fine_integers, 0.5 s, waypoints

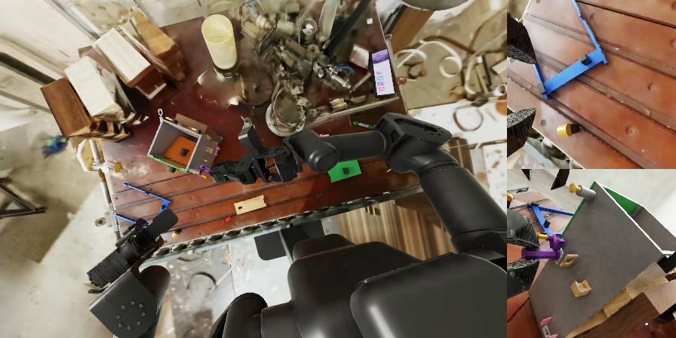R 315 278 138, 14 88 -45, 59 -44 -67, 14. L 168 544 114, -2 32 -95, -90 -42 -13, 55. Camera 288 136 700, 1 1 -100, -25 -97 -1
31535,27793,13783,-20064,-5743,-5433,1400,16832,54446,11449,-24288,15104,2688,5482

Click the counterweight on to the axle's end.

31535,27792,13783,-20065,-5729,-5448,0,12217,50160,8915,-27246,12875,3613,5530
